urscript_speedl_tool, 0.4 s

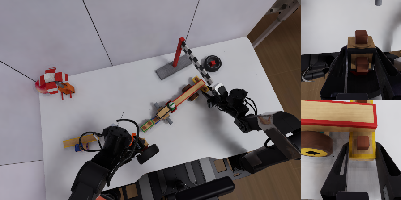R 272 778 275, -49 52 70, 79 -8 60, 31. L -39 641 13, 46 84 29, 68 -54 50, 31. Camera 823, 0 96 28, 100 0 0

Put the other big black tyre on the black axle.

speedl(in_tool([-0.009, 0.017, 0.015, 0.04, 0.02, 0.00]), a=5) # right
rq_move(255) # right
speedl(in_tool([0.000, -0.001, 0.000, 0.00, 0.00, 0.00]), a=5) # left
rq_move(255) # left
